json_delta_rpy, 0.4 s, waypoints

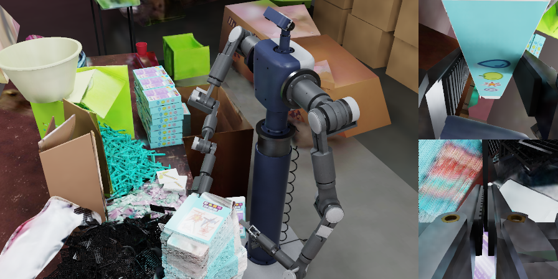R 519 292 89, 55 70 -46, 50 -71 -49, 3. L 245 216 -101, 36 -93 8, 34 21 92, 35. Camera 869 1473 1329, -28 -78 -56, -94 34 0

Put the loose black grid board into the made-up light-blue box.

{"right": {"position": {"x": -38.0, "y": -37.0, "z": -5.1}, "rotation": {"roll": -7.9, "pitch": -14.3, "yaw": 6.4}, "grip": 0.00}, "left": {"position": {"x": 1.7, "y": -0.4, "z": 2.1}, "rotation": {"roll": -0.1, "pitch": 0.2, "yaw": 0.1}, "grip": 0.43}}
